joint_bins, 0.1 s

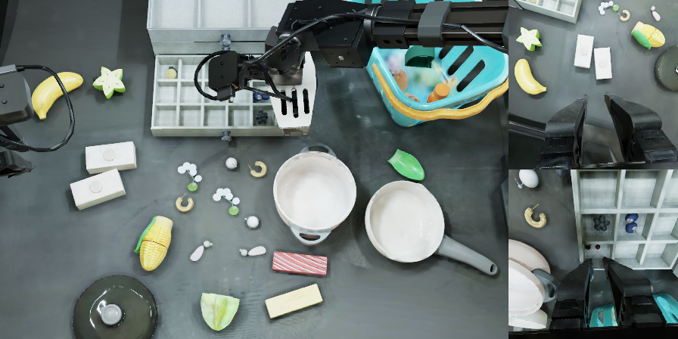R joints -22 25 4 1 62 -23, 155 -68 35, -1 -3 -100, 100 3 -1, 11. L joints 5 -51 62 9 53 -19, 42 288 130, 14 -42 -89, -95 -33 0, 20. Camera -254 -2 850, 36 -1 -93, 0 -100 1

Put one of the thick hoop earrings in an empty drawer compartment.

129 111 145 129 125 131 42 127 153 120 128 119 109 84
